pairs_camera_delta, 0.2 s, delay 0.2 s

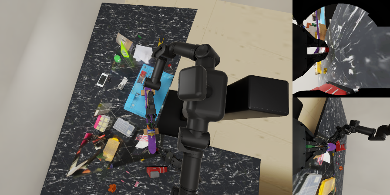R 38 232 1109, 6 100 7, -100 7 -2, 8. L 93 426 1173, -68 -23 70, -47 87 -17, 24. Camera 1259, 0 -19 -98

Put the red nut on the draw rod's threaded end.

R: position x=+0 y=+0 z=+0 rotation rx=+0.0 ry=+0.1 rz=+0.1 grip=-8 | L: position x=+12 y=+18 z=-85 rotation rx=+1.2 ry=+3.9 rz=-4.8 grip=-7
